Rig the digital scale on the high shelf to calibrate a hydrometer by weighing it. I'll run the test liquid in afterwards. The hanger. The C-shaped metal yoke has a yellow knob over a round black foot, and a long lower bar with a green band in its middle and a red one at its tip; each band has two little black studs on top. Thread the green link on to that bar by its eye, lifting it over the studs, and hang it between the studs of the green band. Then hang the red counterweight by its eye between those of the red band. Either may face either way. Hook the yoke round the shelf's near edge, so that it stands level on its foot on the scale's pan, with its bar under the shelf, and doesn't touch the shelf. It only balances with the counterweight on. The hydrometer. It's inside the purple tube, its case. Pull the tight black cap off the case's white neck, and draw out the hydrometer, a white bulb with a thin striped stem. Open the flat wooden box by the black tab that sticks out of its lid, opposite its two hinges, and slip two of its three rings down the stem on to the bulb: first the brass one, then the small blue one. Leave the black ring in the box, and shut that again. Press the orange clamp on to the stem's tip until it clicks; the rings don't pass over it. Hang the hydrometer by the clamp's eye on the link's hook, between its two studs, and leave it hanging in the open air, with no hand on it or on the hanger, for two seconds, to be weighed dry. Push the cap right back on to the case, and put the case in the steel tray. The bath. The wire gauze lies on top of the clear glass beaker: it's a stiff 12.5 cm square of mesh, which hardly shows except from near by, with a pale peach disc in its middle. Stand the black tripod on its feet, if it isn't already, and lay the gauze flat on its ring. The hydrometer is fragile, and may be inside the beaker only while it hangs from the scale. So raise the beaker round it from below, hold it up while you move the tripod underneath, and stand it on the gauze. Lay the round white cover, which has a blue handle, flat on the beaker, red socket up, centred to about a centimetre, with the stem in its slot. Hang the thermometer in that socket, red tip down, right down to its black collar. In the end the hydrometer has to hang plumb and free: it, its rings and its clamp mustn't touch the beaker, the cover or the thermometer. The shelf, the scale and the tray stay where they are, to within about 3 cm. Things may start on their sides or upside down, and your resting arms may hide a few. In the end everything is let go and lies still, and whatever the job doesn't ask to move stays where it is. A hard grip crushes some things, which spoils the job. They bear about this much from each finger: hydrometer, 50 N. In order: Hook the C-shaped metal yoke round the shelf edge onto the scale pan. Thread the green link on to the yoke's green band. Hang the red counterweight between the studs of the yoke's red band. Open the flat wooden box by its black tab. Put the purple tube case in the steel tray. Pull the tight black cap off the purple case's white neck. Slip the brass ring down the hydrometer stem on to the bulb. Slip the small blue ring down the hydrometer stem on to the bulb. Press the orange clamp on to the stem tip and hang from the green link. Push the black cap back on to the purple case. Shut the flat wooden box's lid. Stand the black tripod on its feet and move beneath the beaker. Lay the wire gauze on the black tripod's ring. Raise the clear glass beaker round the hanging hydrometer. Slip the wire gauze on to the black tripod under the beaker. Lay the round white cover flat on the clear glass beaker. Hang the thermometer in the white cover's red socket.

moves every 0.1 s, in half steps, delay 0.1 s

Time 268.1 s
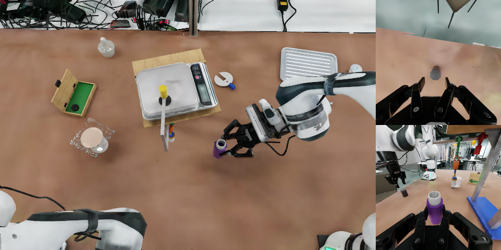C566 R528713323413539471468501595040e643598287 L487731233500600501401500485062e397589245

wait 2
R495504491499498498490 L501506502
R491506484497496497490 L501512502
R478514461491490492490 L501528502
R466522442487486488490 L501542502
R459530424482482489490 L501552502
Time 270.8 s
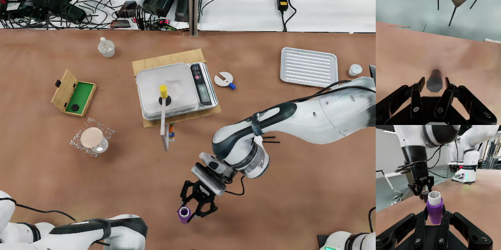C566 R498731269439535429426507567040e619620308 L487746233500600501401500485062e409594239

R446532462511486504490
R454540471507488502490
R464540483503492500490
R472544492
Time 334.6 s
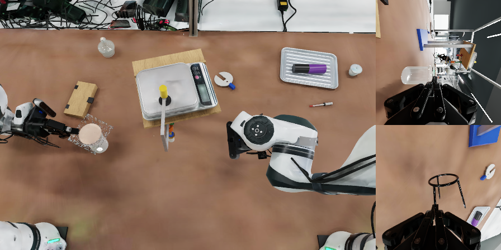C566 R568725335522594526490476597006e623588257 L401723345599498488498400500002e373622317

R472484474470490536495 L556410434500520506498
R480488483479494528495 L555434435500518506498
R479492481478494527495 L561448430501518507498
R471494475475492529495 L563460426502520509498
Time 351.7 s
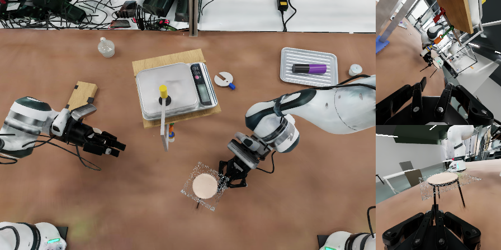C566 R529741293434536434434516574006e619611300 L448706320593514466488424436055e383594283

L410508545533516496507
L417514542529516497507
L413522546530516495507
L410528548530518495507
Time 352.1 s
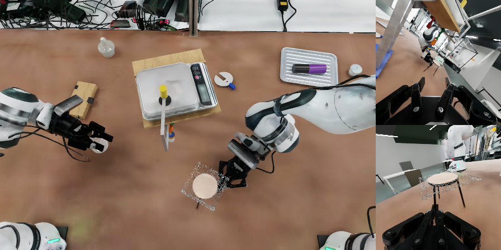C566 R529741293434536434434516574006e619611300 L437705325592515464481436425062e381594286

L419530543527516498506
L415536546529518497507e495538562
L414540547532518494507e493542566
L426536542527516495507
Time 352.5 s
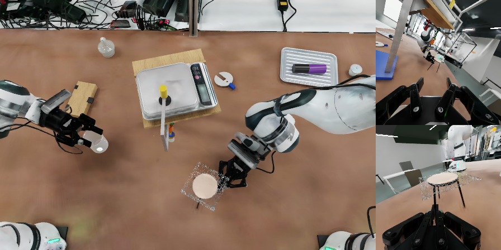C566 R529741293434536434434516574006e619611300 L426707330591517461474450417071e380598292

L424542544527518495507
L423550545532520494506
L439544536524518498506
L439552539526518496505
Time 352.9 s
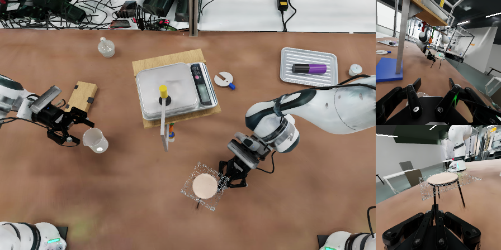C566 R529741293434536434434516574006e619611300 L418711335590519460469464412080e378602298

L437558540527518495500
L437562540529518494506
L439562539527518495500e473556557
L452548527517514499500e473542542
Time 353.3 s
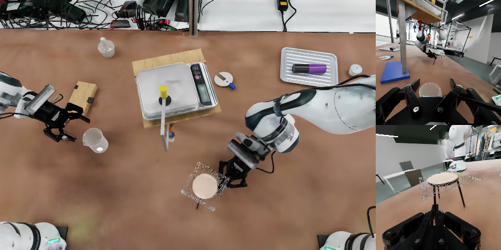C566 R529741293434536433434516573006e619611300 L410718341589521459462482409086e377608305

L458542525514512498500
L463540524514512501500
L469534519511510504500
L472532516510510505500e477520517
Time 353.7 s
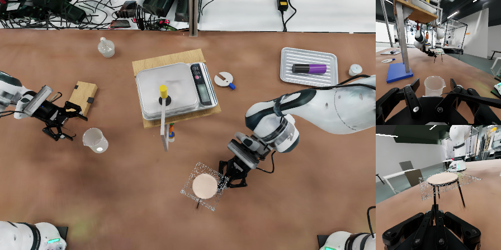C566 R529741293434536434434516574006e619611300 L406723344589521458459491409087e373613310

L475532514507510505500e473518515
L475532514508510503500
L472532516510508505500
L470534515508508506500
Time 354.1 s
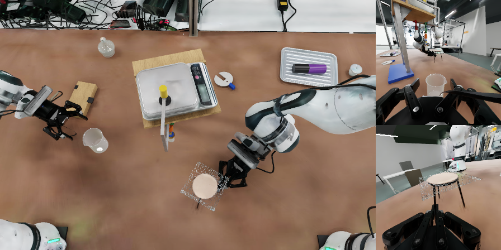C566 R529741293434536434434516574006e619611300 L405724345588520457457495410087e370614311

L474536512506508508500e475516511
L476534512506508508500e471514509
L478532514506508508500
L476528512505506506500
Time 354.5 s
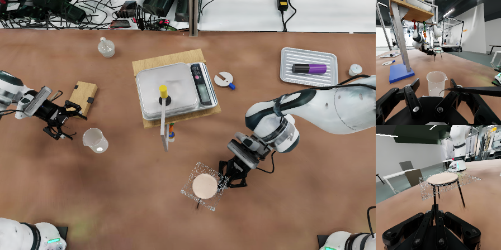C566 R529741293434536434434516574006e619611300 L404726346588521457456499410087e368616312

L475528511504506507500
L479528510504506507500e474510504
L482526507502506509500e470508502
L482522507502506509500
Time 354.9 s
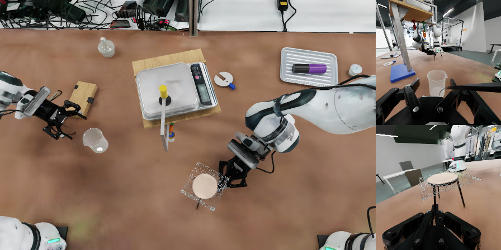C566 R529741293434536434434516574006e619611300 L403728347588521457456501410087e365616312

L481518508501504510500
L481518508501504510500
L482518507499504511500e487504500
L485518507499504511500e488504502
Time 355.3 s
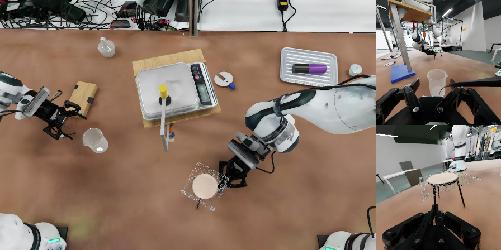C566 R529741293434536434434516574006e619611300 L403728347588521457456502410087e362616312

L482518507499504511500
L482516507498504510500
L482516507496504511500
L482516507496504511500
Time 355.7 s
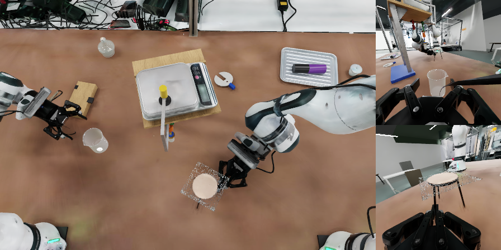C566 R529741293434536434434516574006e619611300 L403728347588521457455503411087e361616312

L482516507496504511500
L482516507498504513500
L482516507498504513500
L487514509498502510500
L490512506497502508500
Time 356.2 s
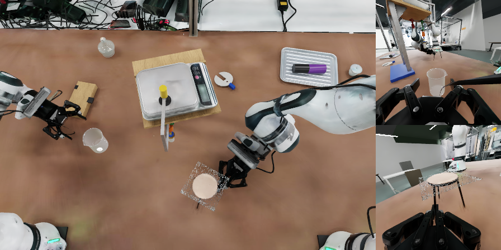C566 R529741293434536434434516574006e619611300 L402729347587522456455502411087e361616312

L491512505497502508500
L491512505498502507500
L491512505498502507500
L490512506498502507500
L490512506498502507500
L490512506498502507500
L490512506498502507500
L491512505498502507500
L491510505498502507500
L495508504
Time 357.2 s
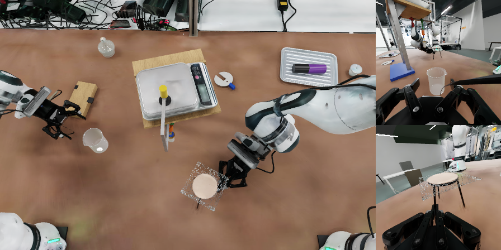C566 R529741293434536434434516574006e619611300 L401729348586524456454501411087e361616312

L497506503
L498506501
L498506501
L498506501
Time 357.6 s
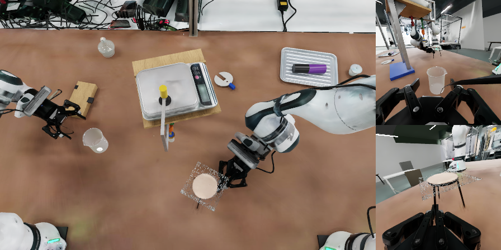C566 R529741293434536434434516574006e619611300 L401730348586525455454501411087e361617312

L498504501
hold
hold
hold
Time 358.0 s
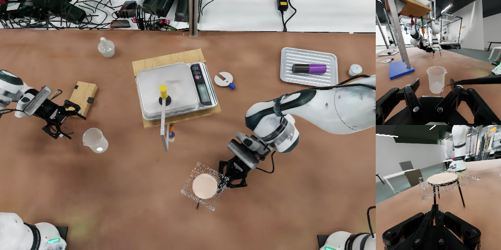C566 R529741293434536434434516574006e619611300 L401730348586525455453500411087e361617312

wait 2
L503502497
L505506496
L513516491
L521526487e484508503
L531534481e481508503
L537536476
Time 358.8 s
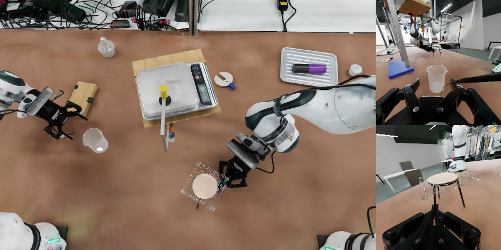C566 R529741293434536434434516574006e619611300 L402733348585526454453500412087e360618313

L541528471
L544522468
L535512473e485494492
L536508477e481490487
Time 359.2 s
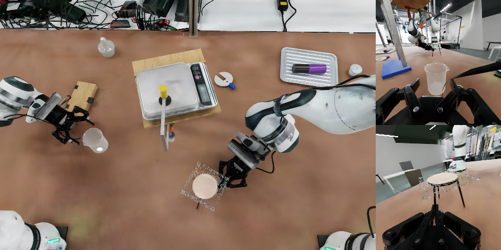C566 R529741293434536434434516574006e619611300 L408738345585525453452499412087e359619314

L532502478
L525500476
L520502475
L520502477e481490487
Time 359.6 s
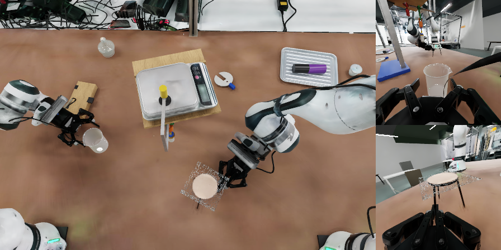C566 R529741293434536433434516574006e619611300 L412739343585525454453500412087e357619313

L522500479e478490487
L517498483
L513496481
L512500480
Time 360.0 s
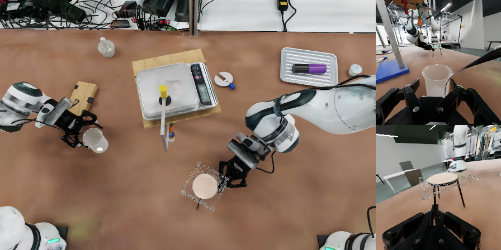C566 R529741293434536433434516574006e619611300 L415740342585525454453500412087e355619313

L510500481e477494488
L511500482e473496486
L507498484
L501498486
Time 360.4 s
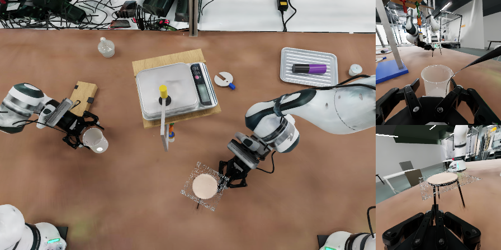C566 R529741293434536433434516574006e619611300 L417740341585525454453500412087e353619312

L500500484497498500460
L501502486497498500460
L504500486497498500460
L505500488499498498460
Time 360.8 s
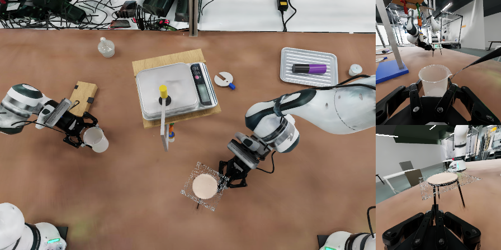C566 R529741293434536433434516574006e619611300 L416740341586525455453500412069e351619311

L505498488499498498460
L505498488499498498460
L505498488499498498460
L505498488
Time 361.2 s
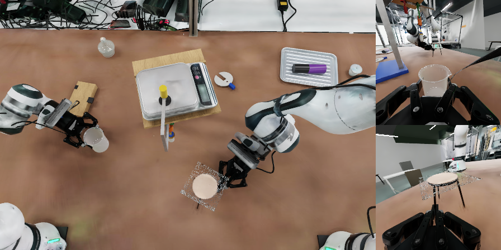C566 R529741293434536433434516574006e619611300 L416740341586525455453500412068e351619311

L505498488
L505498488
L503498492
L503498495
hold
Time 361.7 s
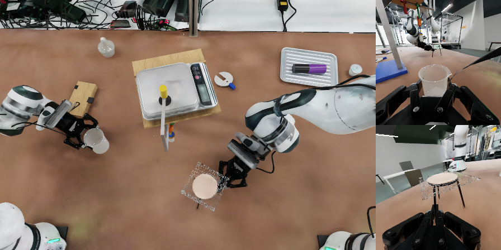C566 R529741293434536433434516574006e619611300 L416740340586524455454500411068e351619311

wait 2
L502492499
L502486499
L512476498
L521466497e493474477
L548462498501496502490e498470473
L570462496501492502490
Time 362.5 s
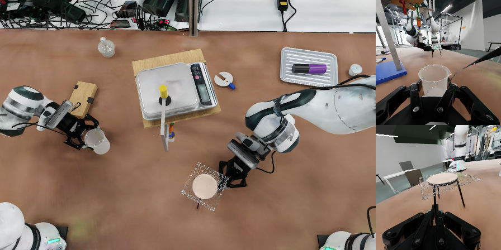C566 R529741293434536433434516574006e619611300 L419739339586523455453500412068e350619311

L586470493500490503490
L594478490500488503490
L577484492500490503490
L577488492501492504490e515482490
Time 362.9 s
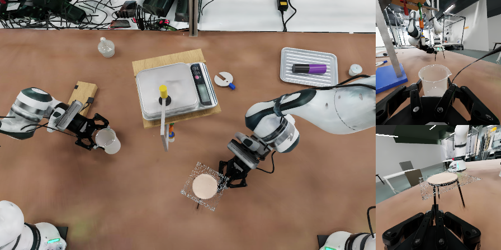C566 R529741293434536433434516574006e619611300 L429736338588523458456500410068e351617309

L580488495501492504490e513486494
L571486500500492503490
L577484500498490501490
L579488501500488500490
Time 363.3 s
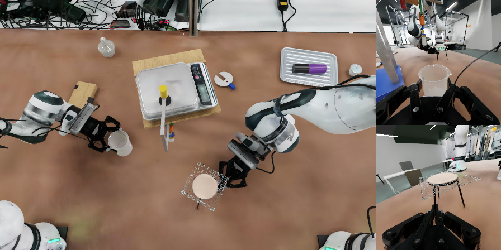C566 R529741293434536433434516574006e619611300 L443736336588525460459500409068e353616309

L569490501500490500490e505502503
L580492498500492500490e506506508
L588492498499490498490
L578492505497490497490
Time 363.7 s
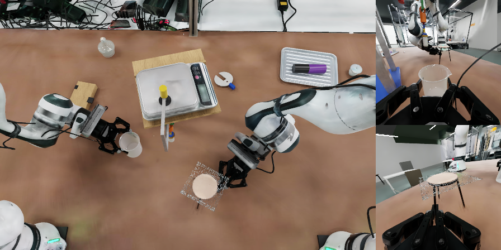C566 R529741293434536433434516574006e619611300 L452735334589526463462500408068e354615309

L582494504497490497490
L588496504499490496490
L580498505500490497490e504528523
L591498502500492497490e505534527
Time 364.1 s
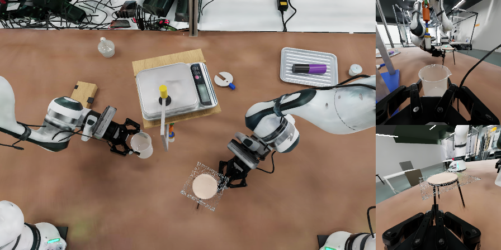C566 R529741293434536434434516574006e619611300 L464734333591526467466499406068e356617311

L596498502502490496490
L578494505500492494490
L576496506500492494490
L572498510503492495490e506540529
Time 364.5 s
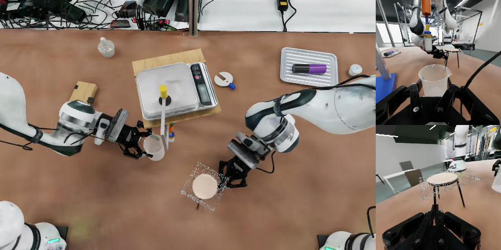C566 R529741293434536434434516574006e619611300 L475734331592526470469498405068e357620314

L570496514503492495490e503542529
L568494515503492495490
L562494518502492493490
L554496520502492493490
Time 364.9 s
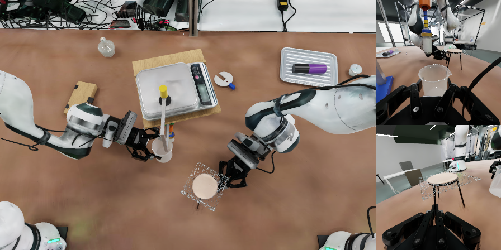C566 R529741293434536434434516574006e619611300 L482734330592527471471498404068e357623316

L547498518502494493490e497544524
L544498518503494495490e492544525
L543496516503494495490
L540494519502494493490
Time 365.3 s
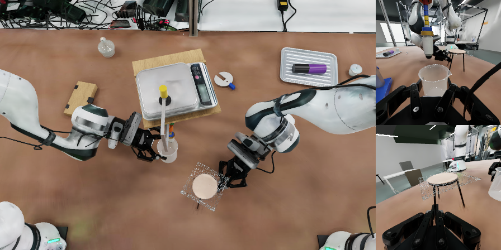C566 R529741293434536434434516574006e619611300 L487735330592527473473498404068e357627318

L532492520502496490490
L528492521502494493490e482546518
L525494520502496493490e476548518
L523492517502496493490
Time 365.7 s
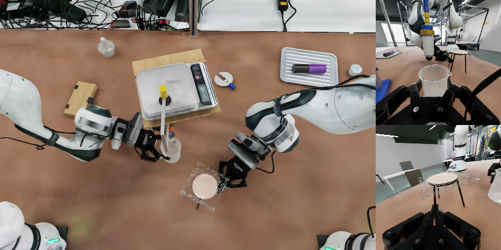C566 R529741293434536434434516574006e619611300 L490735330593527474473498404068e357630320

L519490516501498492490
L514492517502498493490
L511492517502498493490e475540511
L513492515503498495490e478536511
